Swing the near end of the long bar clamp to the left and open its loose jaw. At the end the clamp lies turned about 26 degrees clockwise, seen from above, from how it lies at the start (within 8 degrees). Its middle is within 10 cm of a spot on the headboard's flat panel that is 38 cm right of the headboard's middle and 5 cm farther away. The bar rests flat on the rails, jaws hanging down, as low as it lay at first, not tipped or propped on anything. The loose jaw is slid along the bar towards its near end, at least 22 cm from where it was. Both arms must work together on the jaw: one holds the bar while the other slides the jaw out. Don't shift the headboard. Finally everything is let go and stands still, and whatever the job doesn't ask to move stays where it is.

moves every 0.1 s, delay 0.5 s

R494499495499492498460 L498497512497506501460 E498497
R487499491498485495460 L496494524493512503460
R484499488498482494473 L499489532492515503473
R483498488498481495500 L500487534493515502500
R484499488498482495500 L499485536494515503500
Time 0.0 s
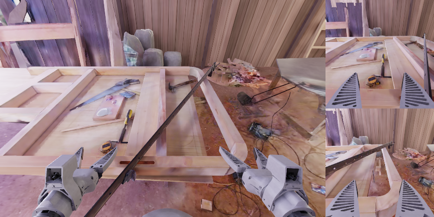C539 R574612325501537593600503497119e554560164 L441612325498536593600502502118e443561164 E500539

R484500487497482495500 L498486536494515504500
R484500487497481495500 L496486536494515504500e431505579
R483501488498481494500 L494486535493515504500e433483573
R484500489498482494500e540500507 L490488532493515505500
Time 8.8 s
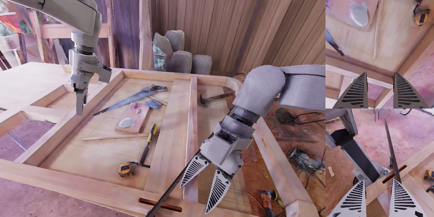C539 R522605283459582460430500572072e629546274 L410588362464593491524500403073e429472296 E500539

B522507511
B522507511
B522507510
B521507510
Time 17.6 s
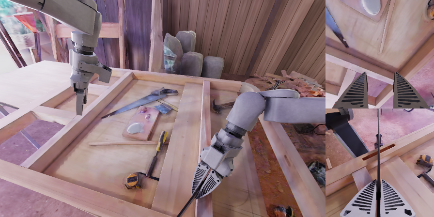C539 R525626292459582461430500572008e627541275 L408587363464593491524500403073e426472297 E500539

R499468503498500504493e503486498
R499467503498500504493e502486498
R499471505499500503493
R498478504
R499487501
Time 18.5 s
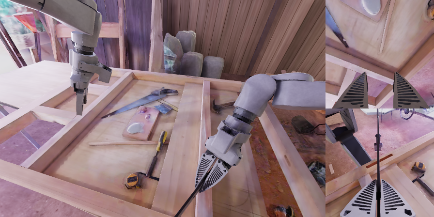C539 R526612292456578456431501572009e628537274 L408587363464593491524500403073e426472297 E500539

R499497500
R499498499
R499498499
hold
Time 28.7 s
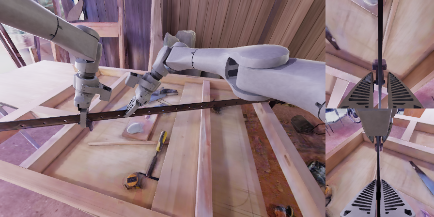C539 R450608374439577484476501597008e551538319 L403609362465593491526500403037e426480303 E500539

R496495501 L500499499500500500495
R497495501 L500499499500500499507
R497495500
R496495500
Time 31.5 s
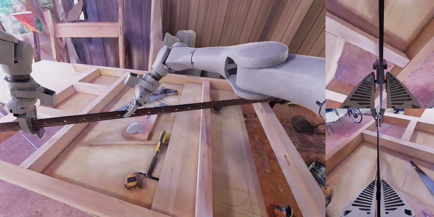C539 R450608374439577483476502597008e551537319 L353606348465593490526499403030e397484284 E500539

R496516499502499498493 L486532493501499498500
R497512498 L488525491
R497509499 L494521494500500498500
R497510501501499499493 L497522498
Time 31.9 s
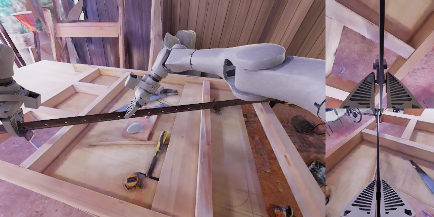C539 R449611374439578484477501597008e550538319 L338608345466594491526500403030e392489281 E500539

R497512499 L498524496
R497508499e495503496 L499517495500500499500
R497505500502500500493e498501497 L499513496e496510498
R497503502503500499493 L499510499501499499500
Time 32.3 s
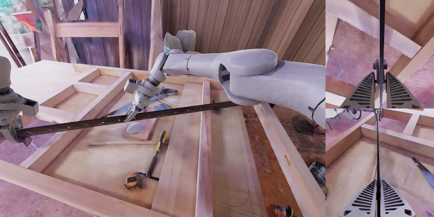C539 R449617374441579485476501597008e548541318 L334616344468594492526501403030e388496280 E500539

R498504500 L499511496
R499503499 L498510495
R498501501501499500493 L498507498500500499500
R498500501 L499505498
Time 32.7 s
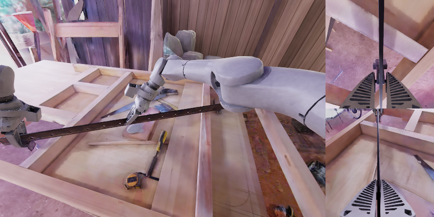C539 R449622374442580484476502597008e544544316 L334624344470595492525500403030e388500282 E500539

R498500501e498498498 L499505498
R498500501502500500493e501497499 L499505498
R498499503503499498493 L499504501
R500500500 L500500500 B500500500
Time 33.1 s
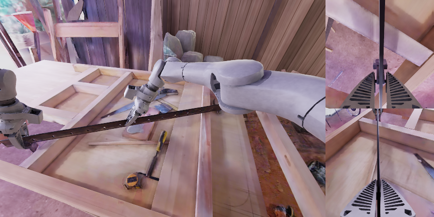C539 R448624374443581485476502597008e543545315 L334628344471595492526500403030e387502283 E500539

R500500500500500500493 L500500500
R502499500
R501495500
R501489500
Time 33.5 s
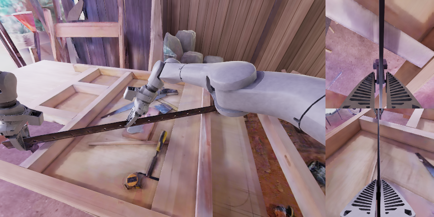C539 R448625373444581485476502597008e541546315 L333630343471595492526499403030e388503284 E500539

R501490501 L500499499
R500491503 L500498499
R499483503 L499497499
R499481502 L499497499
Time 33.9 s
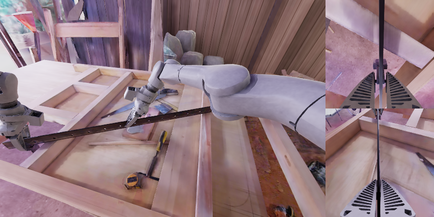C539 R448626373443581484476503597008e539547314 L334631343471595492526499403030e388504284 E500539

R498475502 L499498497
R498469503 L498497498
R498462504 L498496500
R499461504 L498497500
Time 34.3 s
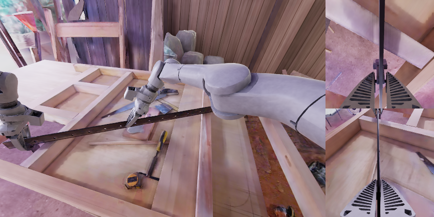C539 R449625373444581484476503597008e539547314 L334630343472596492526500403030e388503284 E500539

R502455504 L497498501
R503456504 L497498501
R503456504e525461516 L498498501
R504457504503498497493e529456520 L498499501500500500507
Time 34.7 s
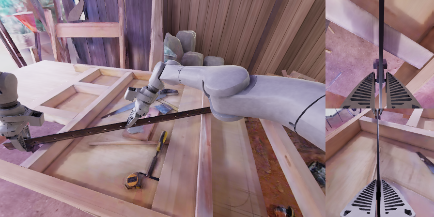C539 R449626373443581484477503597008e539547313 L334631343472596492526499403029e387503283 E500539

R504457504502498498493e524461516 L498499501
R505457504502498498493e523461516
R506459503503498497493e524460516
R508459501503497494493e527456519
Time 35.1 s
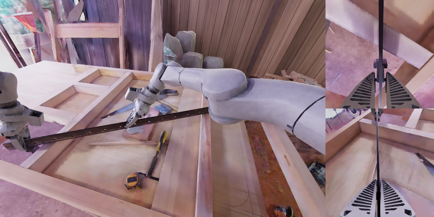C538 R448626374442580484477503597008e538549313 L334630343472596492526500403029e388503283 E500539

R509460501504497493493e526455519
R509459502504497494493e525455518
R510459503504496494493e521458516
R510460502504496493493e521457517
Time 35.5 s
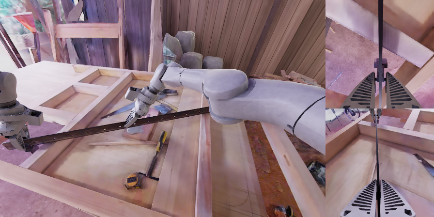C539 R445627372439578485480503598009e536551310 L331632343471596492525500403028e385505282 E500539

R509460504504497495493e517462513
R511462502505495491493e522454519 L501501498
R512462502506495491493e522453518 L501501499
R509467504504496495493e512469510
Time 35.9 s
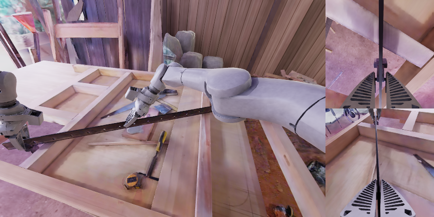C539 R447625374438577484479504598009e540549313 L333630344471596492526500404028e388503283 E500539

R511468504504497495494e513468510
R512468504505496494494e514467511
R512468504505496493493e513466511
R513469503506495492493e514463512
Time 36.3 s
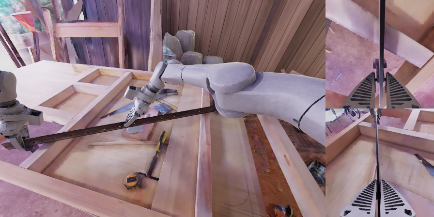C539 R447624373440578483479505598008e542546315 L334630343472596492526499404028e388503283 E500539

R514470505505496493494e511469510
R515471505505496493494e510470509
R517470504505495492494e511467510
R519470504506495491494e511465511
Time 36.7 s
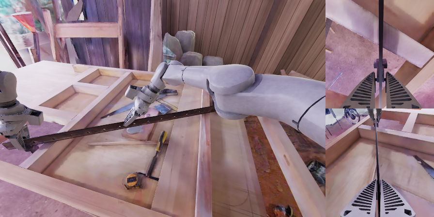C539 R446623373438576483480505598008e542547314 L333630344472596492526500403028e388503284 E500539

R521471503507494489493e513462513
R519473509505497493493e505475506
R522474506505496492494e506475507
R521477508504497494495e504479504
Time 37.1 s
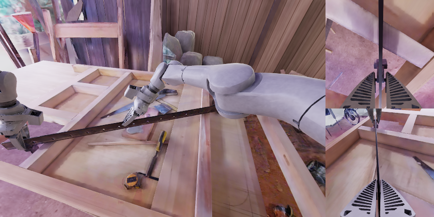C539 R443624372436575484481505598008e540548312 L331631343471596492525500403028e385505282 E500539

R523479507504496493495e504479505
R527479507506495490495e505475506
R518486509503500495495
R522487509504498494540e513479507 L500500499500500501538
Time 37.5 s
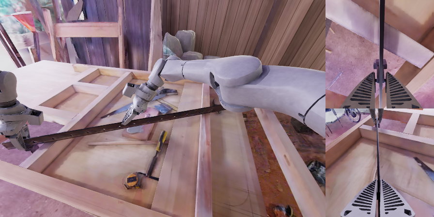C539 R445620372439577483479504598006e544543316 L334630343472596492526500403028e388503284 E500539

R524486508504498493540e514477507 L500500499500500501538
R516492510503500496540 L498499499500500501522
R509505505501500497521 L497499499500500500505
R507507504501500497511 L498499499
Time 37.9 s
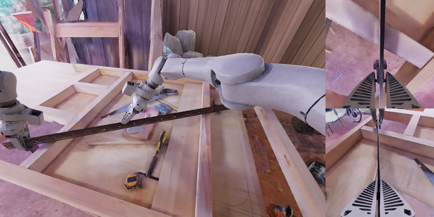C539 R445618372439577483478504597006e545541317 L334630344472596492526500403028e388503284 E500539

R505508502e503500500
R506509501e505500501
R503502502
R503501502
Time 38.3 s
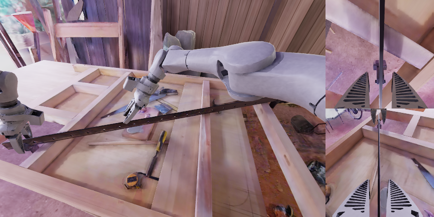C539 R449613374442580483476502597053e547537318 L334630344472596492526500403064e388503283 E500539

R502495501 L500493500
R502487500 L500486500
R501467499 L501467501
R500451500 L501452502
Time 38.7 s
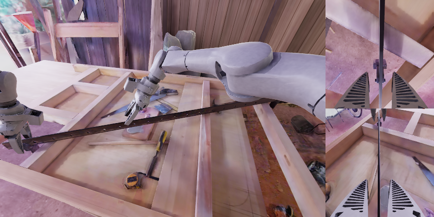C539 R450615374443581484475502597059e547536318 L334630343472596492526500403064e388503283 E500539

R500444501 L502445506
R500446501 L501446505
R500468500 L501467505
R499488501 L500488504
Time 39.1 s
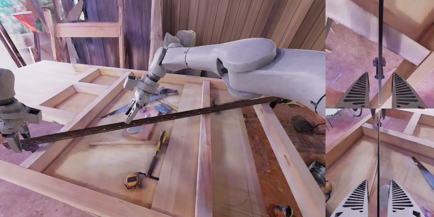C539 R451611374444581484475502597059e548534319 L334626342472595491526499404064e387501282 E500539

L500498501
hold
hold
hold
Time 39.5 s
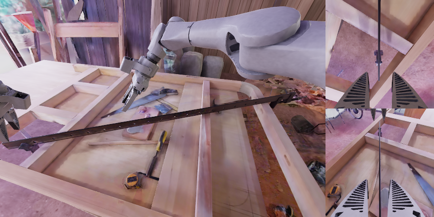C539 R451592374444581484475502597059e549523320 L334606343472596491526499403064e387494276 E500539

hold
hold
hold
hold
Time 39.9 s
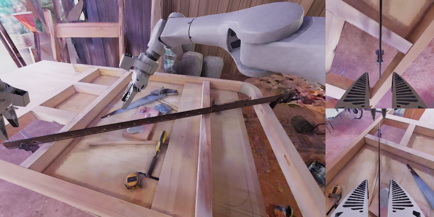C539 R451590374444581484475502597059e549522320 L334605344472596492526500403064e387493275 E500539

hold
hold
hold
hold
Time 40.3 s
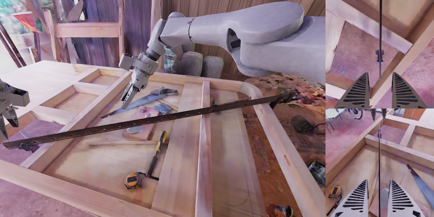C539 R450590374444581484475502597059e549522320 L334605344472596492526500403064e387493276 E500539

hold
hold
hold
hold
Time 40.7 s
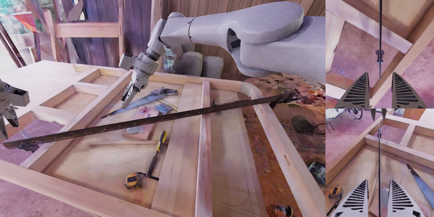C539 R450590374444581484476502597059e549522320 L334605344472596492526500403064e387493276 E500539

hold
hold
hold
hold
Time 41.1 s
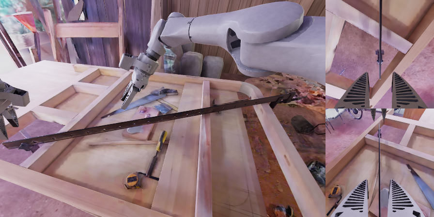C539 R450590374444581484476502597059e549522320 L334605344472596492526500403064e387493276 E500539

done
